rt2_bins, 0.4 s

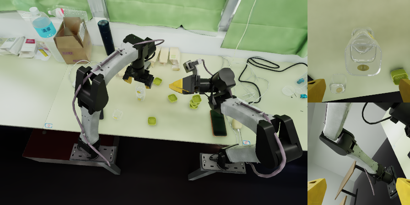R 226 -39 293, -11 99 7, 47 12 -88, 79. L 321 119 145, -4 2 -100, -26 -97 -1, 81. Camera -161 25 852, 48 1 -88, 7 -100 2

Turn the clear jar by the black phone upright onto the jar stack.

0 128 128 128 128 128 128 42 93 157 122 127 129 129 49
